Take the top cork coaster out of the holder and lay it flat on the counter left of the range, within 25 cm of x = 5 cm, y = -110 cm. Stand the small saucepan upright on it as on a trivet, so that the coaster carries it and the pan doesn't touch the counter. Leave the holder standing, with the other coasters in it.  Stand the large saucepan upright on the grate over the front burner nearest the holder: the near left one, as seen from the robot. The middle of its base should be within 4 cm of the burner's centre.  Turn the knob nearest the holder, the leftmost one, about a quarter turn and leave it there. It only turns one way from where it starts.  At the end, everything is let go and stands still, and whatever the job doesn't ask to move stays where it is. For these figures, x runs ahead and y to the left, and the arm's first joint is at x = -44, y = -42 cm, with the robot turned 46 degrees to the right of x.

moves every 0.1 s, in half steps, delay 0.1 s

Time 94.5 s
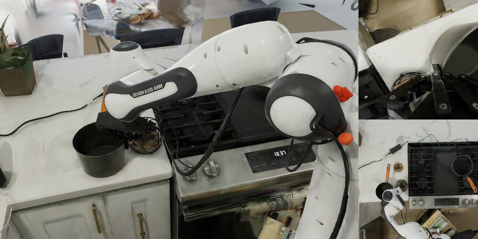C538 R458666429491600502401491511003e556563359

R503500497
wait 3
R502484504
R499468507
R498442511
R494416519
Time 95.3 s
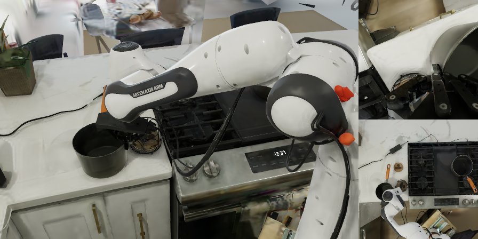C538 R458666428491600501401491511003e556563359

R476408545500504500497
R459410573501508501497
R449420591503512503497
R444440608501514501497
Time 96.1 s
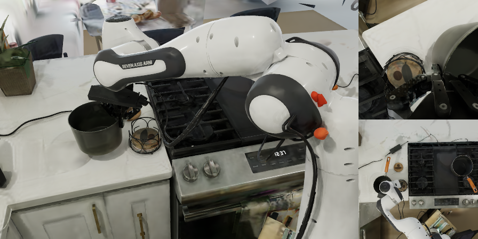C538 R453654443491600500402491518003e550568365

R467468607503518500497
R475464619503522500497
R478464601506520500497
R489468603506520500497
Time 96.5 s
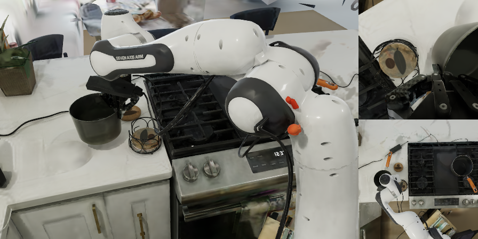C538 R451653455492600500403492523003e544573371

R498472602506520500497
R505472609503522500497
R501470592503520500497
R511474593504518501497
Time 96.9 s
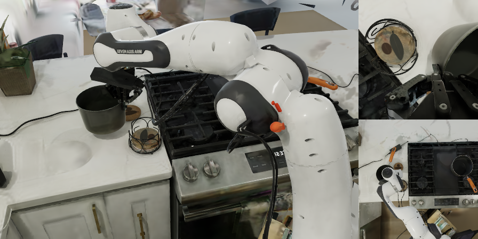C538 R453653466492600500405492530003e541578377

R521478591506518500497
R533478593506518500497
R547480595506518500497
R554482593506518500497
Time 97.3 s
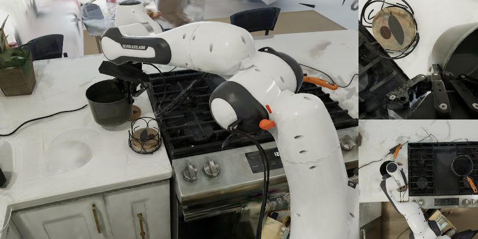C538 R459654476492600501407492536003e540581382

R542480577506514500497
R531490565504512501497
R520498553504508501497
R510496543506506500497
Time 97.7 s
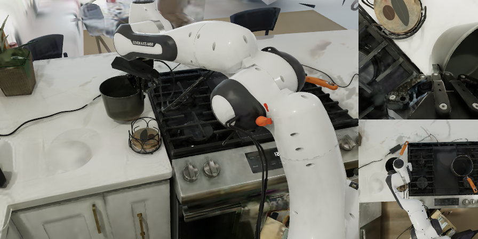C538 R467656485492600501410493543003e541582385

R501502538507504501497
R494504534507502501497
R491506532509502502497
R490500529509502502497
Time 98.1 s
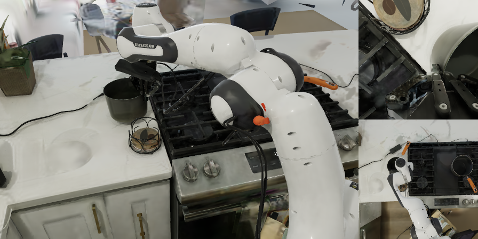C538 R469660487493600500411494544003e541584387

R492498527509502502497
R494496524509502502497
R496500523507502501497
R496504520507500501497
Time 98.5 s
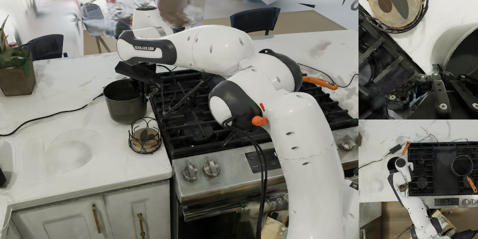C538 R468662488493600501411493544003e541584387

R497508519506500500497
R497512519
R498510517
R498510517
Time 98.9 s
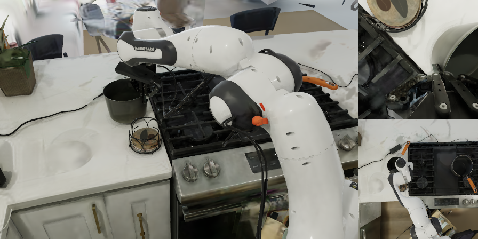C538 R468663488492600501411492544003e541584387

R498508517
R498508517
R498508517
R497506516
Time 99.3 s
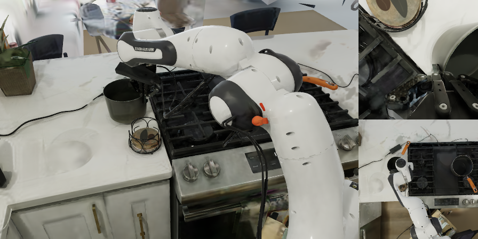C538 R468663488492600502411492544003e541584387

R498506514
R499504510
R499504510
R499502507
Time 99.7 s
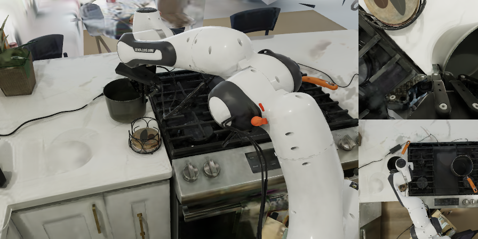C538 R468663489492600503411491544003e541585387

R499502507
R499502507
R499502507501502499529
R500502506501502499529
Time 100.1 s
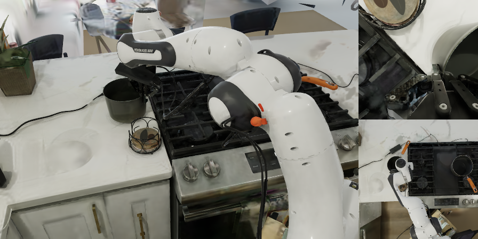C538 R468664489492600503411491544004e540585387

R503476503501502499527
R501446496500500500517
R518404492500496500519
R536378486499492499512
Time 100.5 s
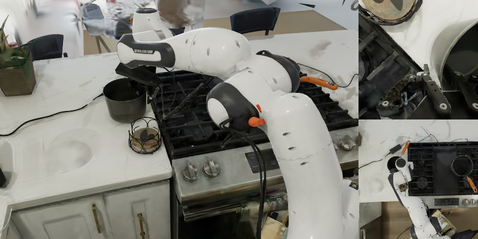C538 R468663491492600505411491544034e540585388

R589382490498484496510
R636394497497478495500
R664420501497468492500
R674442499496460489500
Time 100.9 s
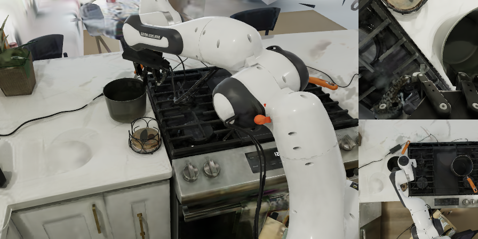C538 R477649495492600506408491538044e544582387

R671458491495450488500
R663464484496442486500
R668464483495438485500
R676462485498436485500
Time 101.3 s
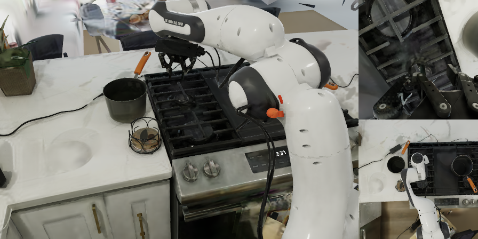C538 R501643501497600505401496516044e552577386

R686460486496436486500
R690458487496436486500
R689460486496436486500
R683462486496434486500
